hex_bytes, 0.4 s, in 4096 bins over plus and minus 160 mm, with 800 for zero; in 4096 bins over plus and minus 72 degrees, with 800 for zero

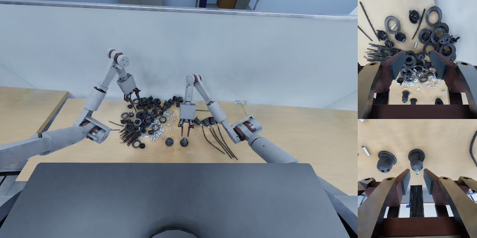R 45 651 266, -5 80 -59, 100 0 -9, 29. L -285 609 485, -1 100 -1, 53 1 85, 51. Base. Head 0 60. Camera 744, 1 87 49, 100 -1 0

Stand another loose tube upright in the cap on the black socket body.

8037FF7E08028048009F27978238047EA7D189C55B800800800800800
